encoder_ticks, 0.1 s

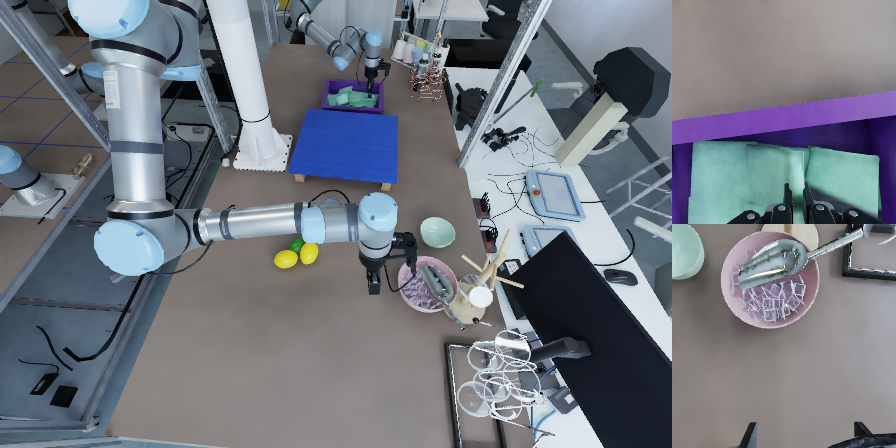R joints 90 -91 99 -92 134 1, 502 -773 248, 6 0 -100, 6 -100 0, 88. L joints -51 -104 -93 -110 -122 -43, 525 436 74, 4 -1 -100, -13 -99 0, 12. Camera 416 -1127 1000, -3 57 -82, 100 6 1
3067,1015,3178,998,3568,2064,88,1468,867,993,802,657,1558,12

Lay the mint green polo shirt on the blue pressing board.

3067,1015,3178,998,3568,2064,88,1447,934,842,840,699,1540,0
